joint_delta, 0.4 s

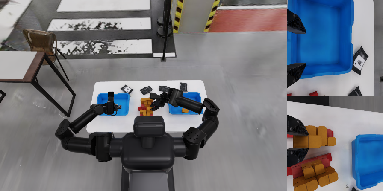R joints -67 -44 82 -106 -34 46 40, 435 -47 174, 2 50 -86, 100 -4 0, 25. L joints -29 67 -44 -118 110 37 56, 447 274 183, 50 0 -87, 0 -100 0, 61. Camera -197 2 1437, 52 2 -86, 0 -100 -2

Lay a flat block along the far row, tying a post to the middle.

R521505486504521504508475 L500500500500500500500499
